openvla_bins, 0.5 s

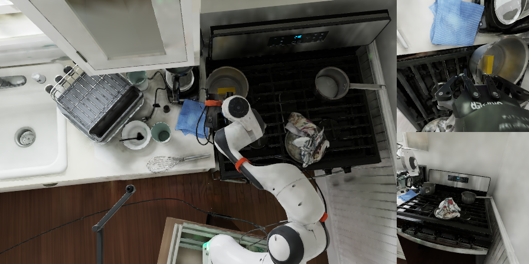R 129 -106 1271, -1 -8 100, 3 -100 -8, 39. Camera 1350, 0 -17 -98

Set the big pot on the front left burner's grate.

128 127 128 128 128 128 1
